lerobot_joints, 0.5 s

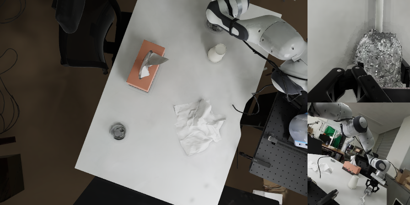R joints -18 71 -22 -62 27 115 -46, 592 -361 23, -19 13 -97, -2 99 14, 49. Camera 708 237 1269, 2 -5 -100, -91 -41 0
{"j1.pos": -17.8, "j2.pos": 70.6, "j3.pos": -22.0, "j4.pos": -61.8, "j5.pos": 27.3, "j6.pos": 114.5, "j7.pos": -45.6, "grip.pos": 56}

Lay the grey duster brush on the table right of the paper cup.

{"j1.pos": -17.8, "j2.pos": 70.6, "j3.pos": -22.0, "j4.pos": -61.8, "j5.pos": 27.3, "j6.pos": 114.5, "j7.pos": -45.6, "grip.pos": 83}
